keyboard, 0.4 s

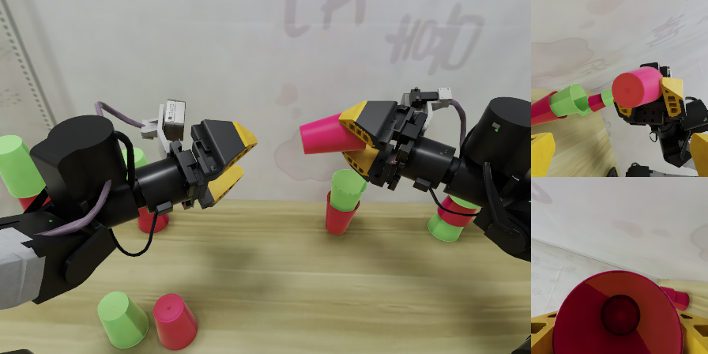R 124 283 374, -84 1 55, 19 94 28, 59. L -27 297 331, 86 3 51, 23 -91 -33, 87. Camera 544, 2 71 71, 100 -2 0

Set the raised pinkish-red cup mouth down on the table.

R> a3 r2 s2 k1 e1 j5 x12 L> d25 r8 w15 l6
